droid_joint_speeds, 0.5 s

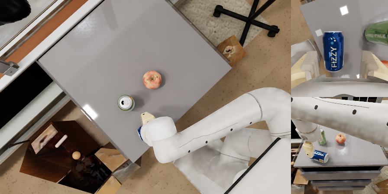R joints 31 -3 33 85 -8 90 -3, 430 114 99, 14 6 -99, 93 -35 11, 99. Camera 479 93 1001, 6 -6 -100, -70 -72 0

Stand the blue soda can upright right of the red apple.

[0.05, 0.00, 0.05, 0.01, -0.04, 0.04, 0.09, 0.37]
